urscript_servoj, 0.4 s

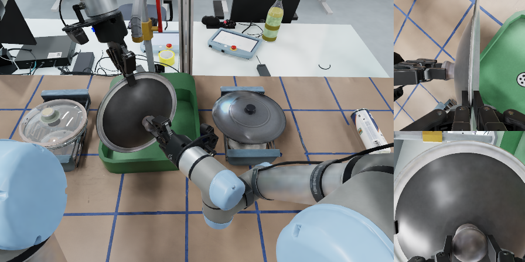R joints 121 -71 129 -226 -82 89, 454 94 298, 77 61 -20, -16 -12 -98, 42. L joints -93 -107 -59 -120 76 -130, 526 147 403, -28 -23 -93, 73 58 -36, 8. Camera -11 -5 869, 62 -4 -79, -2 -100 3
servoj([2.1082, -1.2477, 2.2462, -3.9485, -1.4369, 1.5459]) # right
rq_move(132) # right
servoj([-1.6210, -1.8668, -1.0321, -2.0877, 1.3331, -2.2679]) # left
rq_move(232) # left

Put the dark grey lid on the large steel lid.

servoj([2.1087, -1.2477, 2.2451, -3.9465, -1.4370, 1.5459]) # right
rq_move(249) # right
servoj([-1.6161, -1.8686, -1.0109, -2.1093, 1.3343, -2.2622]) # left
rq_move(121) # left
